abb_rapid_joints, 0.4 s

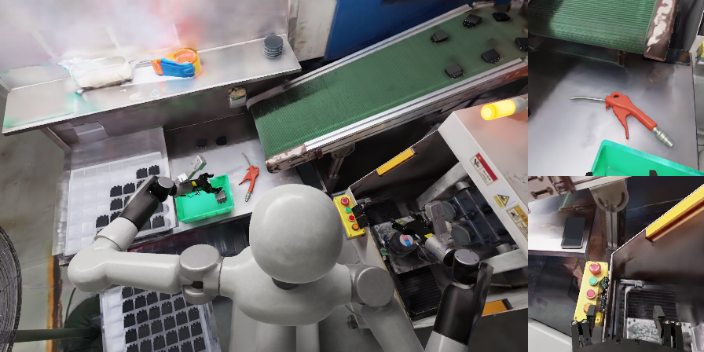R joints -71 31 83 -127 50 34 54, 252 -433 243, 76 29 -58, 37 -93 2, 69. L joints -53 87 76 -100 -60 11 -35, 426 291 115, 47 -61 -64, -79 -61 0, 69. Camera -117 42 1224, 47 3 -88, 5 -100 -1
T_ROB_R: MoveAbsJ [-70.9,30.8,83.1,-127.5,49.6,34.0,54.1], vmax, fine, tool0;
T_ROB_R: g_MoveTo 69.4;
T_ROB_L: MoveAbsJ [-53.3,86.7,75.6,-100.4,-60.2,10.9,-34.7], vmax, fine, tool0;
T_ROB_L: g_MoveTo 68.7;

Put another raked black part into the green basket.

T_ROB_L: MoveAbsJ [-54.9,87.1,73.5,-107.7,-72.2,20.2,-14.8], vmax, fine, tool0;
T_ROB_L: g_MoveTo 69.4;
